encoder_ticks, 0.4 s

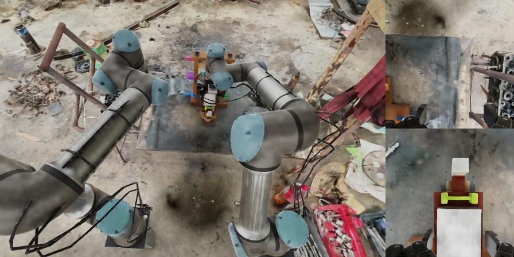R joints 103 -62 82 -111 -90 14, 620 -20 135, 1 0 -100, 0 100 0, 75. L joints 67 -100 105 -106 -86 -24, 488 270 303, 20 0 -98, -3 100 -1, 82. Camera -135 47 1015, 54 1 -84, 6 -100 2
3225,1344,2984,784,1020,2205,75,2816,913,3246,839,1072,1780,82

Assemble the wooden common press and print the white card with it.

3224,1331,2947,841,1016,2173,48,2816,913,3246,839,1072,1780,82
